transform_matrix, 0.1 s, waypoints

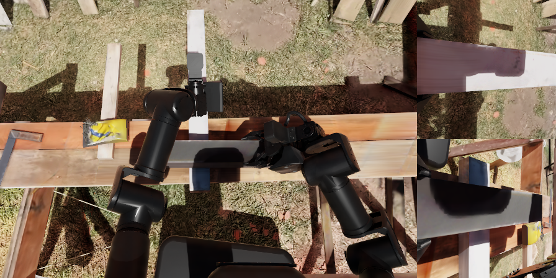R 441 -57 82, 0 79 -61, 100 1 0, 69. L 676 88 21, 55 1 -83, 1 -100 0, 63. Camera 159 60 1014, 33 -1 -94, -2 -100 0
right matrix: -0.009 1.000 -0.003 0.441 0.610 0.008 0.792 -0.057 0.792 0.005 -0.610 0.082; gripper: 0.069
left matrix: 0.833 0.015 0.553 0.676 0.010 -1.000 0.012 0.088 0.553 -0.005 -0.833 0.021; gripper: 0.063

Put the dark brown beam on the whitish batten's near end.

right matrix: 0.002 1.000 0.000 0.441 0.613 -0.001 0.790 -0.056 0.790 -0.001 -0.613 0.083; gripper: 0.092
left matrix: 0.832 0.007 0.554 0.676 0.002 -1.000 0.011 0.088 0.554 -0.008 -0.832 0.022; gripper: 0.086
